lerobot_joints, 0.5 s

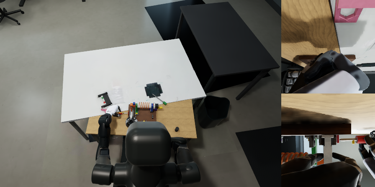R joints -39 -9 75 7 -141 10 24, 440 96 57, 97 -1 -25, 2 100 1, 15, tips -22 108 163, -23 145 179, -27 98 112, -47 103 114, -64 103 107. L joints -27 16 4 -4 62 9 -57, 487 188 27, -3 -70 -72, 100 -4 1, 19, tips 47 112 157, 49 156 161, 42 111 103, 62 113 95, 77 117 89. Camera -90 27 1272, 52 -1 -85, -1 -100 0
{"right_j1.pos": -39.0, "right_j2.pos": -9.1, "right_j3.pos": 75.2, "right_j4.pos": 6.6, "right_j5.pos": -140.6, "right_j6.pos": 9.6, "right_j7.pos": 24.1, "right_grip.pos": 21, "right_thumb_x.pos": -22.0, "right_thumb_y.pos": 108.3, "right_thumb_z.pos": 162.9, "right_index_x.pos": -23.2, "right_index_y.pos": 144.8, "right_index_z.pos": 179.2, "right_middle_x.pos": -27.1, "right_middle_y.pos": 97.8, "right_middle_z.pos": 112.2, "right_ring_x.pos": -46.5, "right_ring_y.pos": 102.8, "right_ring_z.pos": 113.6, "right_little_x.pos": -63.5, "right_little_y.pos": 102.9, "right_little_z.pos": 107.1, "left_j1.pos": -26.9, "left_j2.pos": 15.6, "left_j3.pos": 4.2, "left_j4.pos": -4.5, "left_j5.pos": 61.5, "left_j6.pos": 8.7, "left_j7.pos": -56.9, "left_grip.pos": 26, "left_thumb_x.pos": 47.3, "left_thumb_y.pos": 112.1, "left_thumb_z.pos": 157.3, "left_index_x.pos": 49.1, "left_index_y.pos": 156.2, "left_index_z.pos": 161.5, "left_middle_x.pos": 42.0, "left_middle_y.pos": 111.1, "left_middle_z.pos": 102.6, "left_ring_x.pos": 61.7, "left_ring_y.pos": 113.1, "left_ring_z.pos": 95.2, "left_little_x.pos": 77.4, "left_little_y.pos": 117.3, "left_little_z.pos": 89.0}

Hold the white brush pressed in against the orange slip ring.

{"right_j1.pos": -38.9, "right_j2.pos": -9.3, "right_j3.pos": 75.1, "right_j4.pos": 7.0, "right_j5.pos": -140.0, "right_j6.pos": 8.6, "right_j7.pos": 24.7, "right_grip.pos": 0, "right_thumb_x.pos": -21.9, "right_thumb_y.pos": 108.2, "right_thumb_z.pos": 162.9, "right_index_x.pos": -23.1, "right_index_y.pos": 144.5, "right_index_z.pos": 179.1, "right_middle_x.pos": -27.0, "right_middle_y.pos": 97.9, "right_middle_z.pos": 112.1, "right_ring_x.pos": -46.5, "right_ring_y.pos": 102.8, "right_ring_z.pos": 113.6, "right_little_x.pos": -63.5, "right_little_y.pos": 102.9, "right_little_z.pos": 107.1, "left_j1.pos": -26.9, "left_j2.pos": 14.2, "left_j3.pos": 3.4, "left_j4.pos": -5.3, "left_j5.pos": 63.5, "left_j6.pos": 9.7, "left_j7.pos": -56.9, "left_grip.pos": 0, "left_thumb_x.pos": 47.3, "left_thumb_y.pos": 111.7, "left_thumb_z.pos": 157.5, "left_index_x.pos": 49.1, "left_index_y.pos": 156.1, "left_index_z.pos": 161.5, "left_middle_x.pos": 42.0, "left_middle_y.pos": 111.1, "left_middle_z.pos": 102.6, "left_ring_x.pos": 61.7, "left_ring_y.pos": 113.1, "left_ring_z.pos": 95.2, "left_little_x.pos": 77.4, "left_little_y.pos": 117.3, "left_little_z.pos": 88.9}
